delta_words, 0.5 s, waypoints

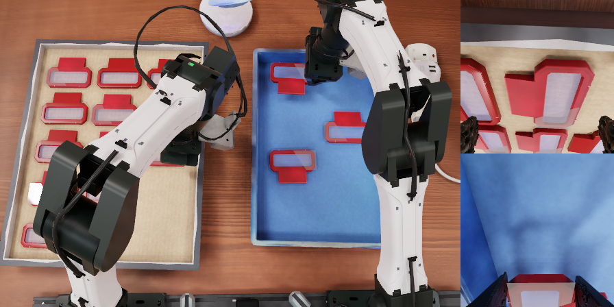R 166 842 445, -13 99 1, -7 0 -100, 45. L -116 802 283, -33 94 3, -2 3 -100, 79. Camera 888, -1 95 30, 100 1 0

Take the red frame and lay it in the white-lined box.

R left 10 up 56 near 2 tipaway 12 ccw 2 tipleft 1 close 14 L right 2 up 28 away 6 tipaway 13 ccw 17 tipright 7 open 12
